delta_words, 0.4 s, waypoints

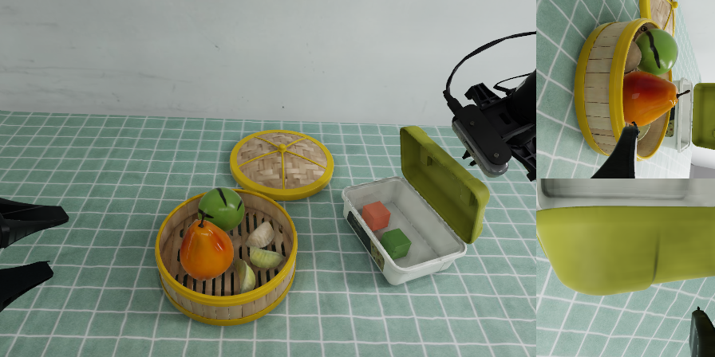R 316 350 447, -4 92 39, -40 -37 84, 9. L -239 348 269, 60 43 67, 41 -89 20, 80. Camera 530, 2 67 74, 100 -2 0

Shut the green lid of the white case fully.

R left 50 down 17 near 10 tipnear 3 ccw 1 tipleft 1 close 8 L right 0 tipaway 0 open 1
